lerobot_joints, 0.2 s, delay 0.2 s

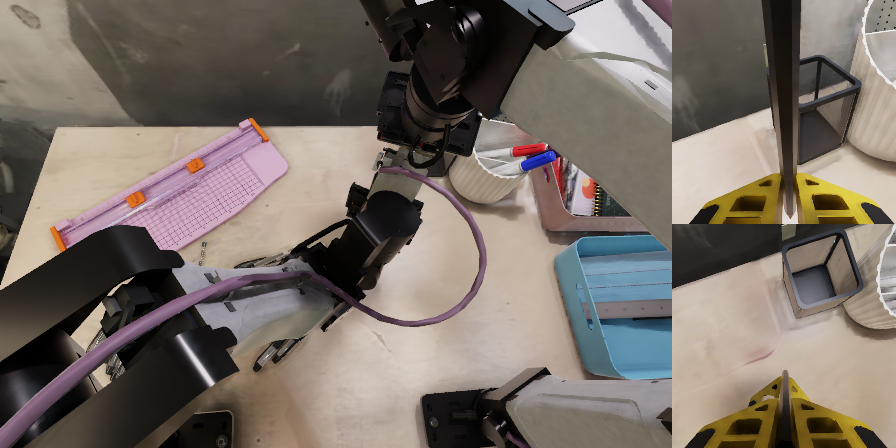R joints 25 91 86 -66 19 42, 339 -129 219, 43 -16 -89, -35 -94 1, 6. L joints -55 108 45 44 -25 -8, 331 -125 119, 84 -47 -29, -49 -87 -1, 6. Camera 72 4 571, 39 -6 -92, -7 -100 3
{"right_j1.pos": 25.0, "right_j2.pos": 90.9, "right_j3.pos": 86.4, "right_j4.pos": -66.0, "right_j5.pos": 19.1, "right_j6.pos": 42.1, "right_grip.pos": 7, "left_j1.pos": -55.3, "left_j2.pos": 108.4, "left_j3.pos": 45.5, "left_j4.pos": 44.3, "left_j5.pos": -24.7, "left_j6.pos": -7.7, "left_grip.pos": 6}

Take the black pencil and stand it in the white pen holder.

{"right_j1.pos": 24.9, "right_j2.pos": 90.9, "right_j3.pos": 85.7, "right_j4.pos": -65.2, "right_j5.pos": 18.9, "right_j6.pos": 41.4, "right_grip.pos": 0, "left_j1.pos": -55.0, "left_j2.pos": 108.1, "left_j3.pos": 45.3, "left_j4.pos": 44.8, "left_j5.pos": -24.1, "left_j6.pos": -7.1, "left_grip.pos": 0}
